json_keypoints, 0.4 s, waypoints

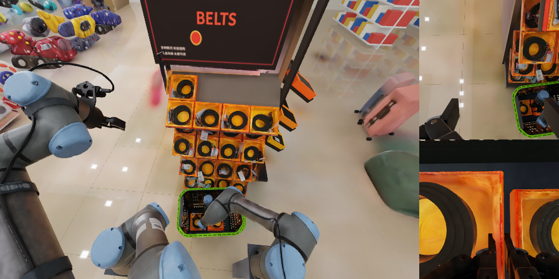R 350 -21 113, -31 -4 -95, -13 99 0, 10. L 369 364 1306, 48 1 -88, -1 -100 -2, 88. Camera -48 -45 1777, 64 4 -77, 8 -100 1
{"right": {"points": [387.3, -17.2, 227.1, 352.0, -36.5, 113.0, 348.1, -6.4, 113.2]}, "left": {"points": [311.8, 363.0, 1411.2, 369.2, 310.6, 1305.1, 369.7, 418.2, 1306.9]}}

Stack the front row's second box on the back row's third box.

{"right": {"points": [387.5, -16.8, 377.1, 353.4, -42.9, 262.9, 347.8, 0.4, 263.1]}}
